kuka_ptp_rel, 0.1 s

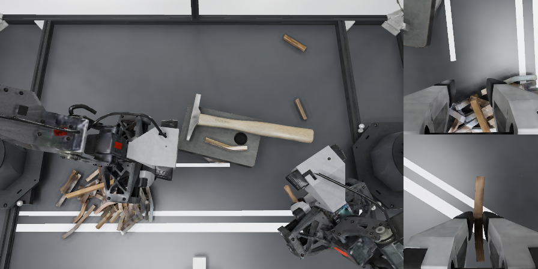R joints 32 -7 31 -20 69 97, -98 -189 149, 29 19 -94, 55 -84 0, 8. L joints -4 -4 29 0 46 0, -26 87 141, -2 -33 -94, -100 7 0, 29. Camera -131 -13 704, 29 1 -96, 0 -100 -1

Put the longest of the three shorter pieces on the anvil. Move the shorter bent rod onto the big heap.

R: PTP_REL {A1 0.00, A2 -0.02, A3 -0.02, A4 0.02, A5 0.05, A6 -0.01}
R: GRIP(0.0)
L: PTP_REL {A1 1.12, A2 2.44, A3 -3.11, A4 -1.13, A5 0.80, A6 3.20}
L: GRIP(30.0)
